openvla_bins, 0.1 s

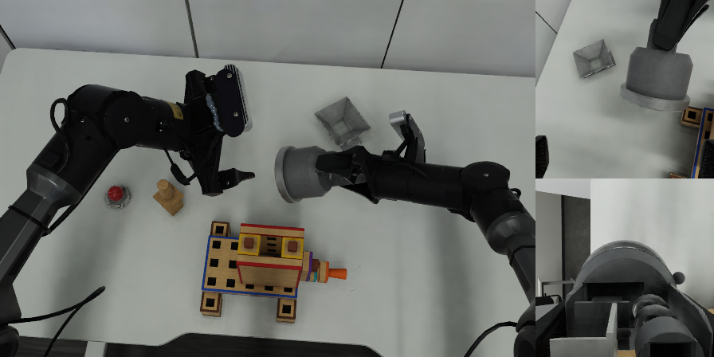R 101 -13 811, -82 -13 55, 48 35 80, 63. L -41 -54 731, 57 6 82, 16 97 -18, 99. Camera 943, 0 -40 -92

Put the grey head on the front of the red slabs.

127 126 128 124 124 133 55 137 129 130 127 131 134 255
